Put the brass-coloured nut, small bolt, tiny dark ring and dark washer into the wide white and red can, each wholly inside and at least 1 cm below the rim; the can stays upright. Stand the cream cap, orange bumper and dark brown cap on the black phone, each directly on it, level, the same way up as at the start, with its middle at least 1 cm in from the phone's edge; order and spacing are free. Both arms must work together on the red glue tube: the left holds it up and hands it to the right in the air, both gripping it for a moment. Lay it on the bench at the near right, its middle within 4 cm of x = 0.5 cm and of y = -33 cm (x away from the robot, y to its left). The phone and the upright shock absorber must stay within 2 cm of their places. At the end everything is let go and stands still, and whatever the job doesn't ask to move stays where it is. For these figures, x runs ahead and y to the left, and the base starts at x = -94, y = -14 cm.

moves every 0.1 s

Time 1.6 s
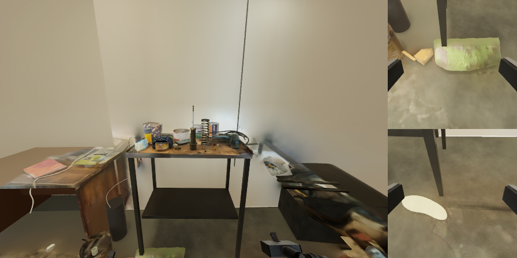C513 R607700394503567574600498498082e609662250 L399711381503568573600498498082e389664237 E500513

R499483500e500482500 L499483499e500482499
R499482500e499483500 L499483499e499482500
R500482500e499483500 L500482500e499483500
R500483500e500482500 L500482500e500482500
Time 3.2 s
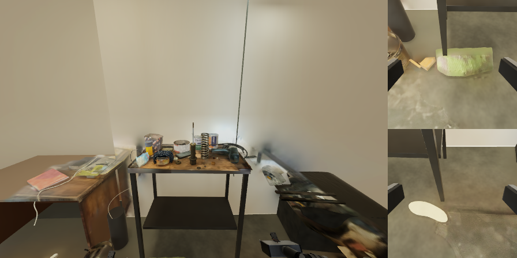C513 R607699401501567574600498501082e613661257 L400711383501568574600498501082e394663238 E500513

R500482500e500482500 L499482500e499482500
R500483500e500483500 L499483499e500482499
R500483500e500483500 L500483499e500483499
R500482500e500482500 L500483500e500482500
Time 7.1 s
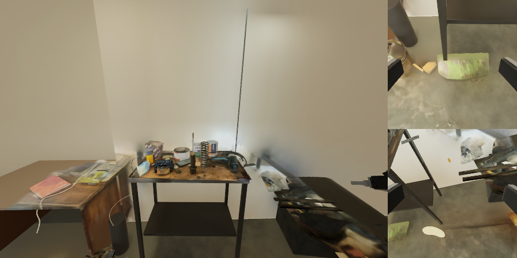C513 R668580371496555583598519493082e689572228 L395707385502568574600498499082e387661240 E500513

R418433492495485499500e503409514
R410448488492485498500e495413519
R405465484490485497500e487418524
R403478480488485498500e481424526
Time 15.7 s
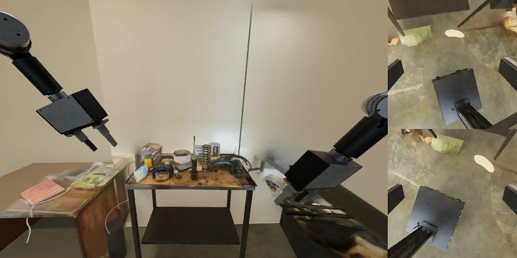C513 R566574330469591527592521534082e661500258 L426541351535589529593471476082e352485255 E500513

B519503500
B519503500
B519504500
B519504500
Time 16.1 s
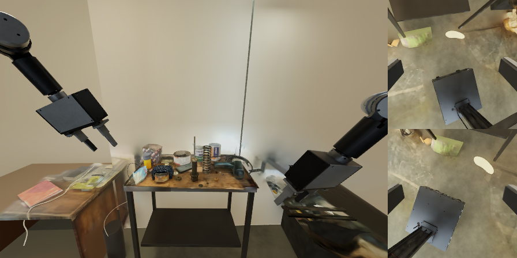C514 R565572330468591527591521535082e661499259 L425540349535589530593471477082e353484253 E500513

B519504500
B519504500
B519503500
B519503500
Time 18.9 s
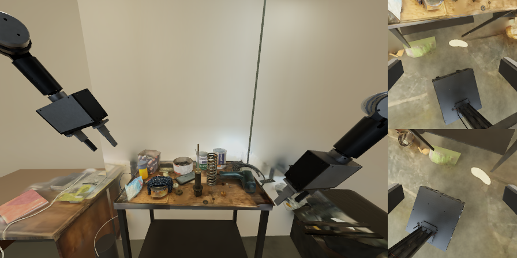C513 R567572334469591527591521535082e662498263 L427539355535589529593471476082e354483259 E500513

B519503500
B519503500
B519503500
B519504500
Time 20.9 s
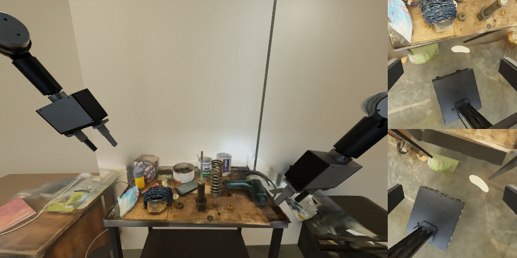C514 R567569331469591527592521534082e662495258 L428536352535589529593471475082e353481257 E500513

B519503500
B519503500
B519503500
B519504500
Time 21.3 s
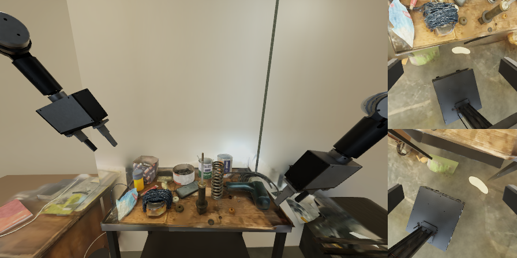C513 R564573333468591527591521535082e659499261 L424540353535589529593471476082e351484256 E500513

B519504500
B520504500
B520504500
B520503500
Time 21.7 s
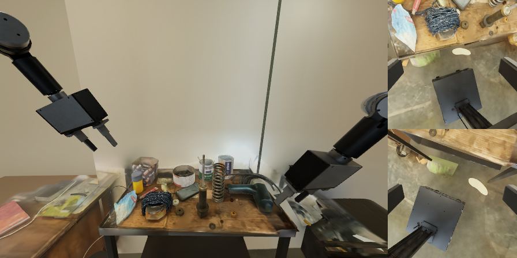C514 R568574330469591527591521535082e663500258 L428541351535589529593471476082e355486254 E500513

B519503500
B519503500
B519504500
B519504500
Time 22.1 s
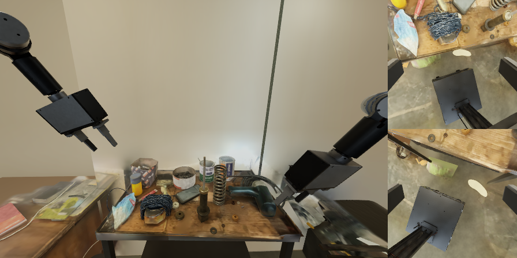C513 R565571331469591527591521534082e661497259 L426538352535589529593471476082e352482256 E500513

B519504500
B519503500
B519503500
B519503500
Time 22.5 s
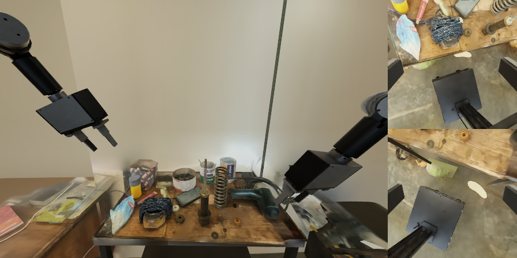C513 R568574332469591527592521534082e663500260 L429542354535589529593471475082e355486258 E500513

B519504500
B519504500
B519504500
B519504500
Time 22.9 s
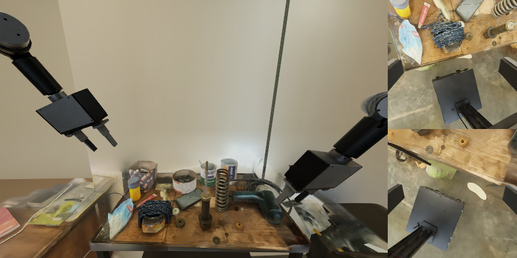C513 R566574334468591527591521535082e662500263 L427541355535589529593471476082e354486258 E500513

B519503500
B519503500
B519503500
B519504500
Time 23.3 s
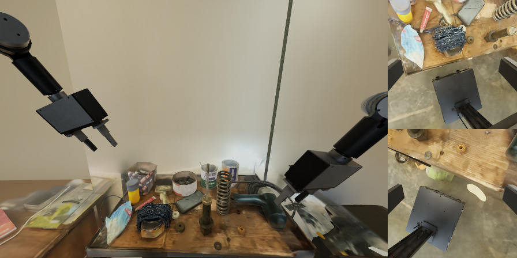C513 R567572332468591527591521535082e663499261 L428540352535589529593471476082e354484256 E500513

B519504500
B519504500
B519503500
B519503500
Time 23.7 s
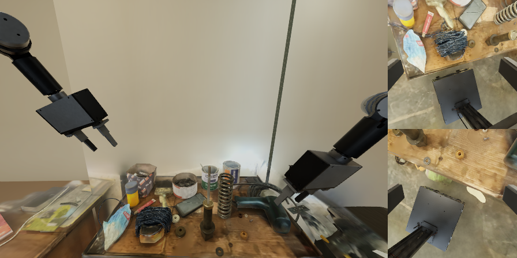C513 R570571332469591527591521535082e666498261 L431539353535589529593471476082e357483256 E500513

B519503500
B519504500
B519504500
B519504500
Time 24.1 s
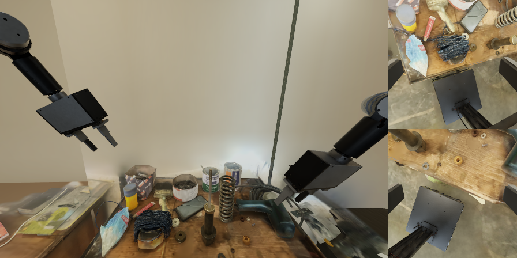C513 R565568331469591527592521534082e660494258 L426536353535589529593471475082e351480257 E500513

B519504500
B519503500
B519503500
B519503500
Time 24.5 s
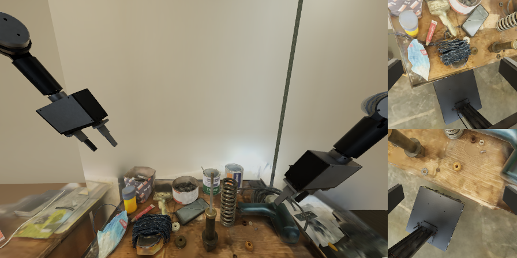C513 R564573332469591527592521533082e659499258 L425540355535589529592471474082e350485260 E500513

B519504500
B519504500
B519504500
B519504500
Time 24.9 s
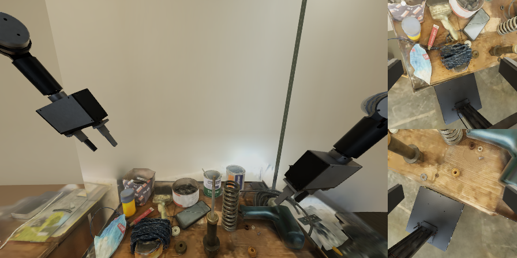C512 R567571333468591527591521536082e664498262 L428539352535589530593471477082e355483255 E500513

B519503500
B514503500
B509502500
hold
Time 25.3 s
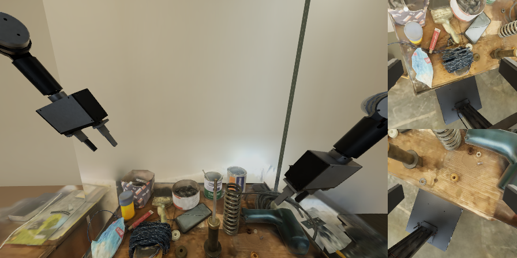C514 R567570332469591527591521535082e663496260 L428537352535589529593471476082e354482256 E500515

hold
hold
hold
E500673
E500673
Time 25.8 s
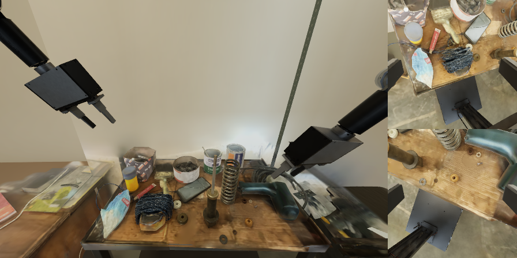C523 R568573328468591527591521535082e664499256 L429540348535589529593471476082e355485252 E500526

E500627
E500556
E500512
hold
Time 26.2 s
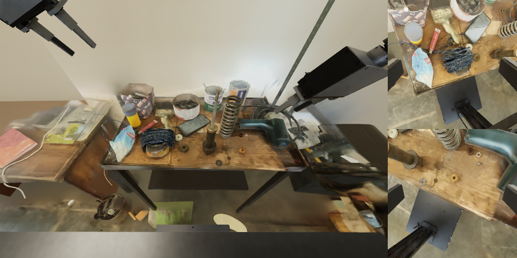C548 R568561325469591527591521534082e664487254 L429529346535589529593471476082e355473250 E500548

hold
R502493497501497499500
R503487494502495498500
R497494494503489496500
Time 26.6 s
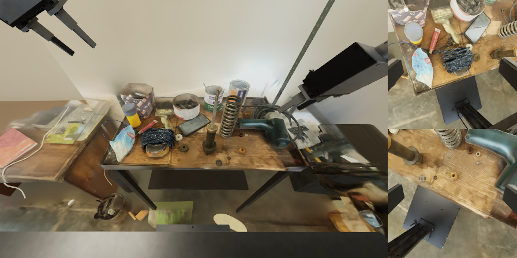C548 R569559324469591526589518541082e664487254 L429529346535589529593471476082e355473250 E500548

R492504494505483494500
R487514494506477491460
R484520494506473489460
R482522494505472489486
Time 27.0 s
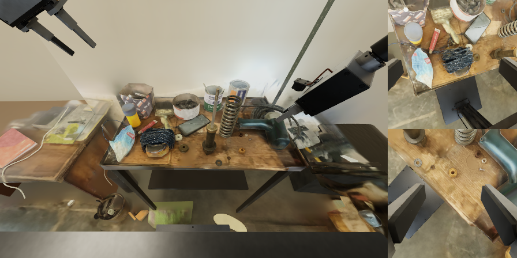C548 R563565321473593524570501572045e660487260 L429529346535589529593471476082e355473250 E500548

R482522494505472489500
R482521493505472490500
R482520492504471490500
R483520493504471490500
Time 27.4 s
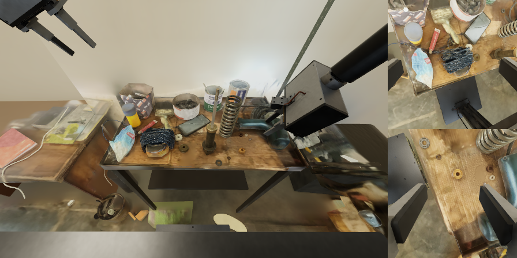C548 R556572319477595521536488592043e654486270 L429529346535589529593471476082e355473250 E500548

R483520493504471490500
R482521492503471490500
R481521492503471491500
R482522491502471491500e474499523
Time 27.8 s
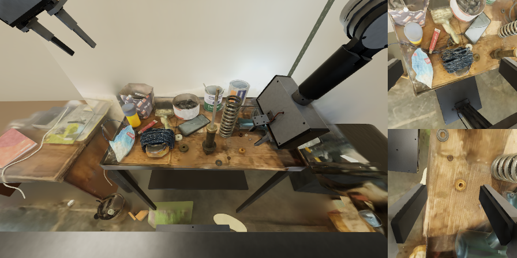C548 R548582316484597517483480597043e643487283 L429529346535589529593471476082e355473250 E500548

R482523491502471491500e472500523
R482523493502471491500
R482523493501470492500
R482523494501470492500
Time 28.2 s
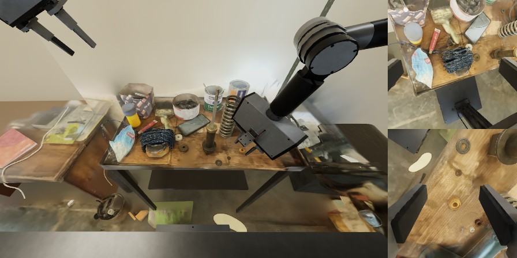C548 R540592313489598514439482577043e631489293 L429529346535589529593471476082e355473250 E500548

R482523494500471492500
R482522496500471493500
R483521498499470493500
R484521500498470493500
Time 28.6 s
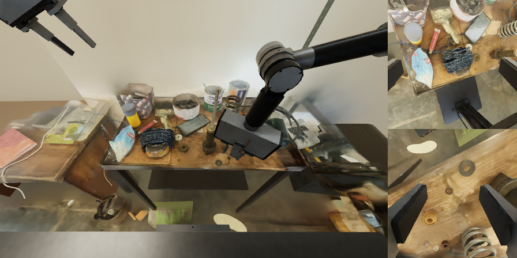C548 R533602312495599510409491541043e620495304 L429529346535589529593471476082e355473250 E500548

R485520503499470493500
R487519505498474494500e477515517
R489518506498478495500
R493518505499485497500
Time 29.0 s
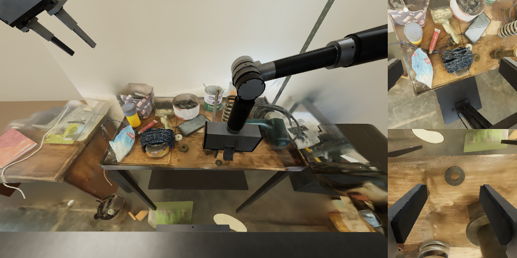C548 R527610314500600508400499505043e611502311 L429529346535589529593471476082e355473250 E500548

R496518503498491499500
R499510502499496499500
R500503500
hold
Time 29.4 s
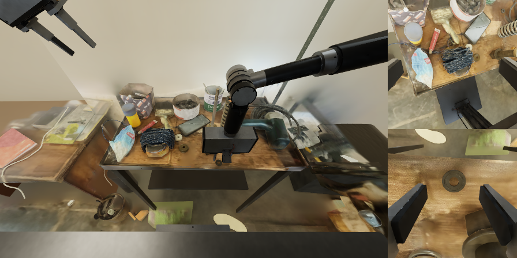C548 R527614315501600506400501499043e609505314 L429529346535589529593471476082e355473250 E500548

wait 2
R500506502
R500513504
R500515503
R500515501
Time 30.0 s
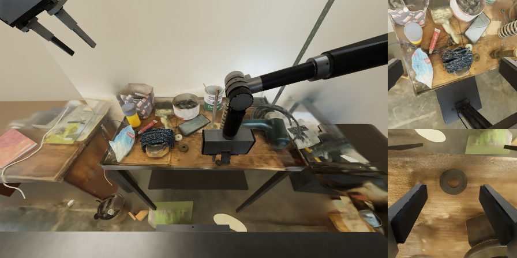C548 R527619316501600507400501499043e608507315 L429529346535589529593471476082e355473250 E500548

R500511500
R500507500
R501503500
hold
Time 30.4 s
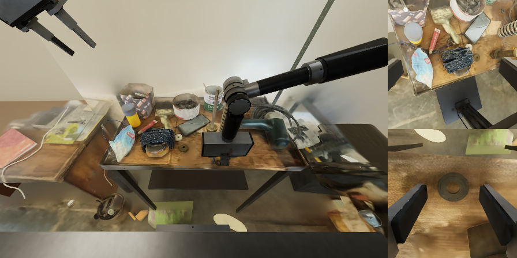C548 R527621316501600507400501499043e607509316 L429529346535589529593471476082e355473250 E500548

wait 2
R500501500501500501500
R500502499
R500502499
R500502500
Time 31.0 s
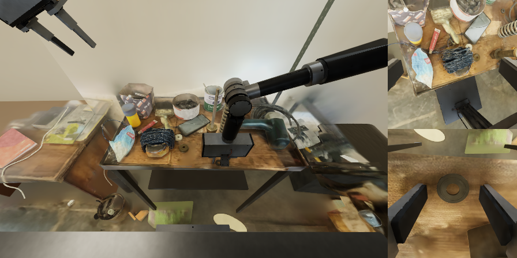C548 R527622316500600507400500499043e607509316 L429529346535589529593471476082e355473250 E500548

R500502500
R500502500
hold
R500502500
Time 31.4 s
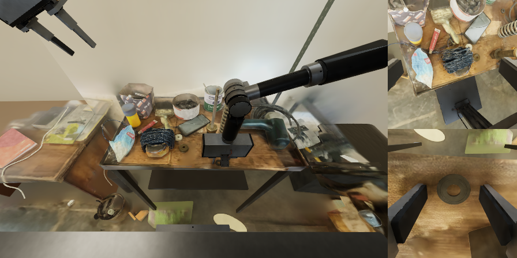C548 R527623316500600507400500499043e607509316 L429529346535589529593471476082e355473250 E500548

R500502500
R500502499
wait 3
R500499500
R501498500
hold
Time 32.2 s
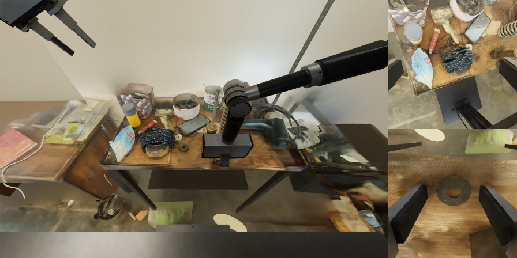C548 R527623316500600507400500499043e607509316 L429529346535589529593471476082e355473250 E500548

R499500500500500500478
R499500500500500500478
R500500500500500500493
R500500500500500500494
R500500500500500500494
R500494500500500500504
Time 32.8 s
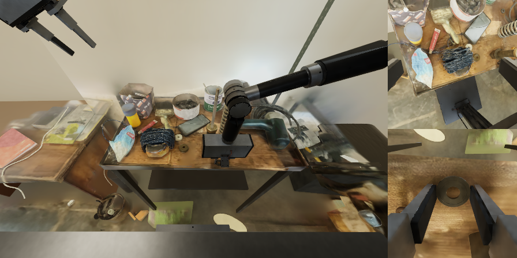C548 R527623316500600507400500499027e607509316 L429529346535589529593471476082e355473250 E500548

R500489499
R500482499
R500476499
R499486500
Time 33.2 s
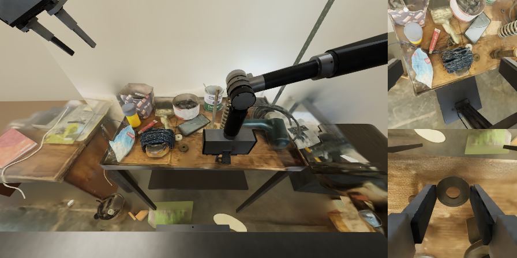C548 R527616316500600507400500499027e608506314 L429529346535589529593471476082e355473250 E500548

R499497501
hold
hold
R492492498502499498500
R484484496504499497500
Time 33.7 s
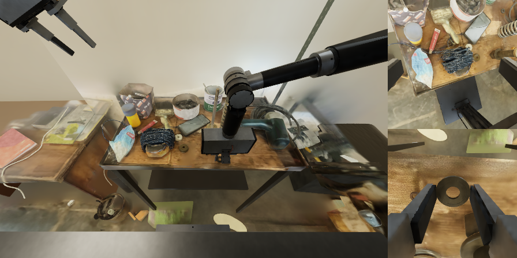C548 R525614315502600509400502499027e604504313 L429529346535589529593471476082e355473250 E500548

R467482498507498494500
R453484500510497490500
R446488510511496489500
R445491521512496490500
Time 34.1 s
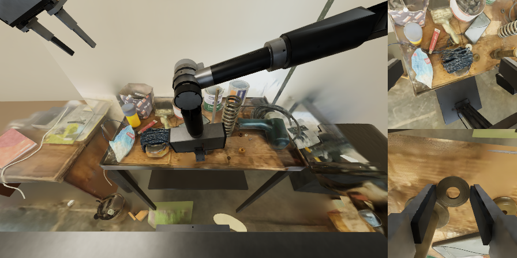C548 R509607317513597521401514497027e580500309 L429529346535589529593471476082e355473250 E500548

R454492536510497494500
R462492546508496497500e466521501
R475490554505496500500e488523511
R481490555502496503500
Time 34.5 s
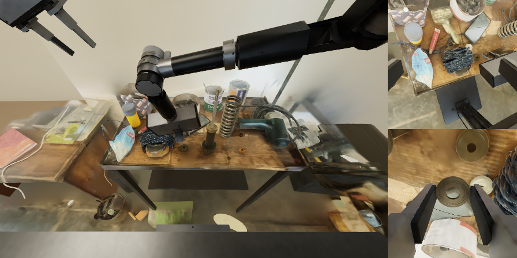C548 R491602340516592535402520492027e564507308 L429529346535589529593471476082e355473250 E500548

R490489558501496506500
R495489559500495507500
R500490560499496508500
R503492560499495510500e526522520
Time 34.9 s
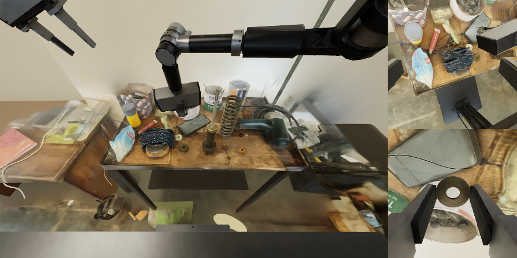C548 R489598366503593536402510483027e571513314 L429529346535589529593471476082e355473250 E500548

R509499561499495511500e531527522
R510507559497495513500
R511517549497496511500
R511525539498498509500
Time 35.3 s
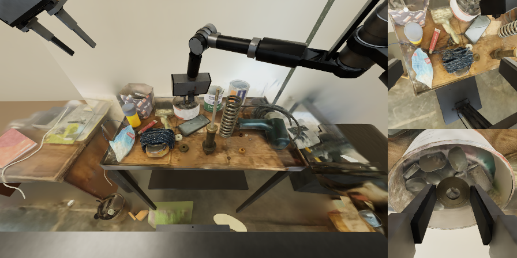C548 R493602389484593534403492476027e582525322 L429529346535589529593471476082e355473250 E500548

R505524524499499505500
R501520511
R500510504499500501514
R499502500499500500512
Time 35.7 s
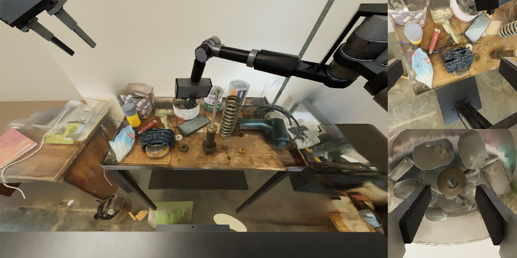C548 R493608394481593532404489475038e584531324 L429529346535589529593471476082e355473250 E500548

hold
hold
hold
hold
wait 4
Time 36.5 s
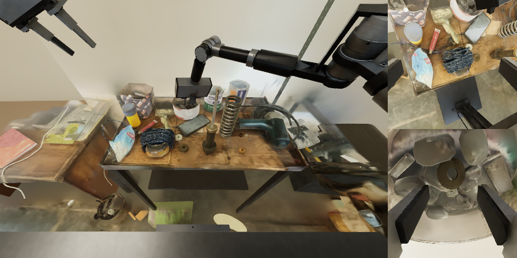C548 R493608395481593532404489476040e584531324 L429529346535589529593471476082e355473250 E500548

R503490494500499501488
R506479489499499501488
R512468479497498503500
R515462469495497505500
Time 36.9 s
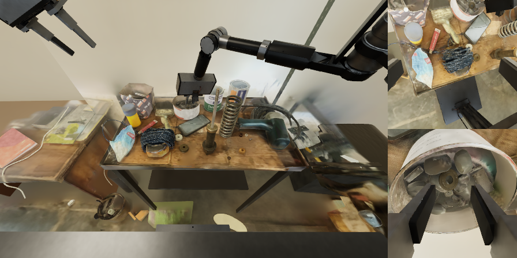C548 R496599386477593528405485473029e592526323 L429529346535589529593471476082e355473250 E500548

R521459464493496506500
R524460460492496507500
R528462459492496507500
R529464458492496507500
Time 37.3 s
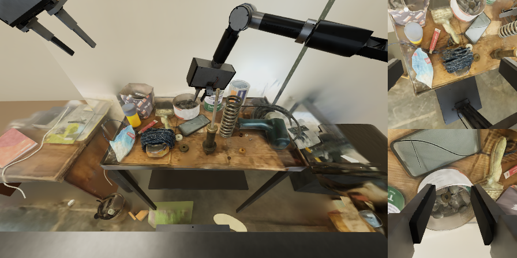C548 R505585370468593515408473470028e609519321 L429529346535589529593471476082e355473250 E500548

R532466459492497507500
R534469458493497507500
R536476457494498505500
R537483454494497503500
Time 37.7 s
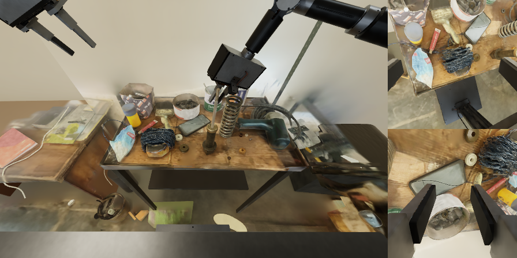C548 R521572348458591501414461469028e633517313 L429529346535589529593472476082e355473250 E500548

R537500457496497500500
R535516461499497497500
R529533466501498492500
R524546469502498488500e507493492
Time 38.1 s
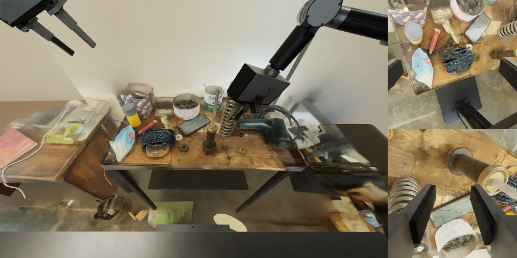C548 R535581332466594499412467466028e644517308 L429529346535589529593472476082e355473250 E500548

R516552473502499484500
R510556477501501481500
R503555480500501482500
R499550485499502483500
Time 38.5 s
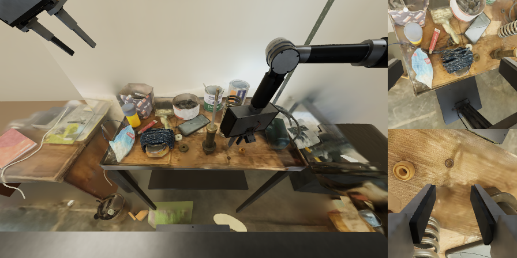C548 R539604323491600501406492467028e633514311 L429529346535589529593471476082e355473250 E500548

R499538490499501489500
R498526495500500495500
R499513498
R500503499
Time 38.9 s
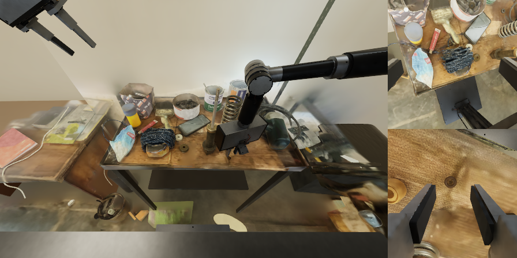C548 R538614321500600500405500467028e624515316 L429529346535589529593471476082e355473250 E500548

hold
hold
R500507502500501499500
R501515504
R501517502
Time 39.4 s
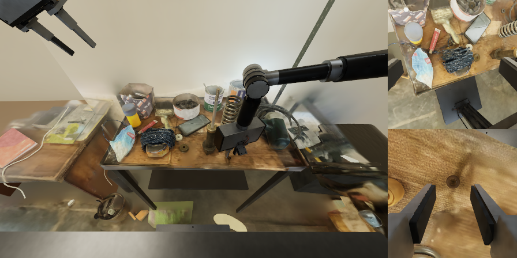C548 R539618322500600501405500468028e623517317 L429529346535589529593471476082e355473250 E500548

R501516500
R501512500
R500508500
R500504500
